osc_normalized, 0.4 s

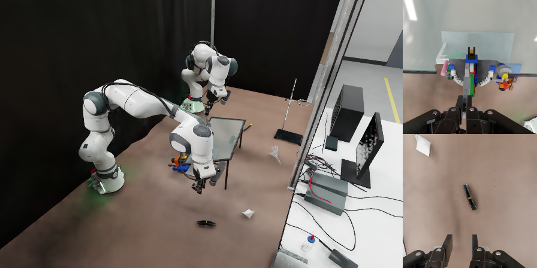R 611 -485 280, -4 4 -100, 3 -100 -4, 30. L 401 -26 387, -24 -4 -97, 19 -98 -1, 7. Camera 954 -1103 1122, -39 70 -60, 88 48 0

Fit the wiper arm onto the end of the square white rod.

[0.000, 0.000, 0.000, 0.000, 0.000, 0.000, 0.33, 0.020, 0.000, -0.070, 0.000, 0.000, 0.000, 1.00]
